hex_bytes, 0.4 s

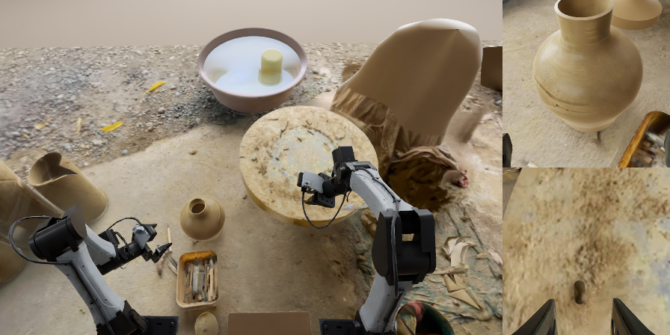R 197 846 371, -48 87 9, 17 -1 98, 38. L -348 1019 288, 63 49 61, 70 0 -72, 98. Camera 892, 0 87 50, 100 0 0

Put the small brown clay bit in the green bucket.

7EB8018877EF7F27F49CB800800800800800800000
